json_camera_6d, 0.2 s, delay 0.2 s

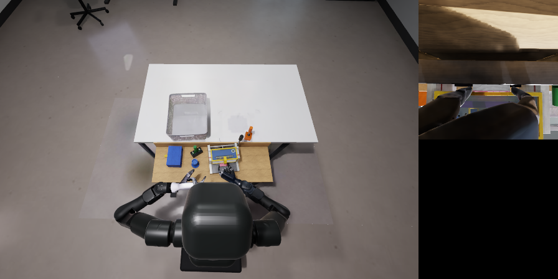R 107 188 1159, -10 -68 73, -99 11 -4, 57, tips -18 86 169, -19 159 179, -22 93 113, -40 97 114, -58 100 109. L -65 201 968, 47 -80 38, 88 41 -23, 69, tips -12 95 158, -13 184 161, 3 107 105, 22 112 108, 41 115 108. Camera 1116, 1 -40 -92
{"right": {"position": [0.107, 0.188, 1.159], "rotation": [0.051, 0.725, 0.687, -0.994, 0.106, -0.038], "gripper": 0.057, "thumb": [-0.018, 0.086, 0.169], "index": [-0.019, 0.159, 0.179], "middle": [-0.022, 0.093, 0.113], "ring": [-0.040, 0.097, 0.114], "little": [-0.058, 0.100, 0.109]}, "left": {"position": [-0.065, 0.201, 0.968], "rotation": [-0.027, -0.440, -0.898, 0.881, 0.414, -0.230], "gripper": 0.069, "thumb": [-0.012, 0.095, 0.158], "index": [-0.013, 0.184, 0.161], "middle": [0.003, 0.107, 0.105], "ring": [0.022, 0.112, 0.108], "little": [0.041, 0.115, 0.108]}}

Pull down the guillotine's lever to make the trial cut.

{"right": {"position": [0.159, 0.201, 1.132], "rotation": [-0.063, 0.830, 0.554, -0.995, -0.010, -0.099], "gripper": 0.047, "thumb": [-0.017, 0.086, 0.169], "index": [-0.019, 0.155, 0.180], "middle": [-0.022, 0.093, 0.113], "ring": [-0.040, 0.097, 0.114], "little": [-0.058, 0.100, 0.109]}, "left": {"position": [-0.065, 0.201, 0.968], "rotation": [-0.027, -0.441, -0.897, 0.882, 0.412, -0.230], "gripper": 0.074, "thumb": [-0.012, 0.096, 0.158], "index": [-0.013, 0.184, 0.161], "middle": [0.003, 0.107, 0.105], "ring": [0.022, 0.112, 0.108], "little": [0.041, 0.115, 0.108]}}
